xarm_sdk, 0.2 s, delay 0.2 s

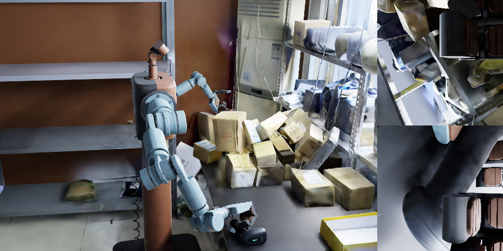R 270 -556 18, 12 -34 -93, -97 -22 -4, 31, tips -71 -76 105, -78 -121 115, -53 -126 111, -14 -81 61, 5 -92 52. L 599 618 218, 86 -41 31, 34 -1 -94, 146, tips -81 47 121, -117 209 88, -92 222 82, -12 83 62, 8 92 53. Base. Head 0 50. Camera -209 -1820 966, 19 92 -34, 98 -21 0
right.set_servo_cartesian([270.4, -555.9, 18.4, -177.5, -21.1, -78.2])
right.set_gripper_position(184)
right.move_thumb(-71.4, -76.3, 104.9)
right.move_index(-78.4, -120.7, 115.1)
right.move_middle(-53.3, -126.5, 111.1)
right.move_ring(-14.1, -81.3, 61.4)
right.move_little(5.4, -91.8, 52.3)
left.set_servo_cartesian([598.9, 617.6, 218.4, -71.7, 7.7, -113.3])
left.set_gripper_position(844)
left.move_thumb(-80.9, 47.2, 120.6)
left.move_index(-117.5, 209.4, 87.9)
left.move_middle(-92.2, 222.1, 82.4)
left.move_ring(-12.1, 82.6, 61.8)
left.move_little(8.3, 92.0, 53.5)
base.move(0.0, 0.0, 0.0)
head.move(0.0, 50.0)

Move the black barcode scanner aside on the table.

right.set_servo_cartesian([269.0, -555.1, 21.3, -177.9, -20.8, -78.1])
right.set_gripper_position(0)
right.move_index(-78.3, -120.6, 115.1)
right.move_middle(-53.1, -126.0, 111.0)
right.move_ring(-14.1, -81.5, 61.7)
right.move_little(5.4, -91.9, 52.7)
left.set_servo_cartesian([599.0, 617.5, 218.6, -71.6, 7.7, -113.4])
left.move_thumb(-80.8, 47.1, 120.6)
left.move_index(-117.6, 209.6, 87.7)
left.move_middle(-92.4, 222.4, 82.1)
left.move_ring(-12.0, 82.2, 61.0)
left.move_little(8.3, 91.8, 52.9)
head.move(0.0, 49.9)
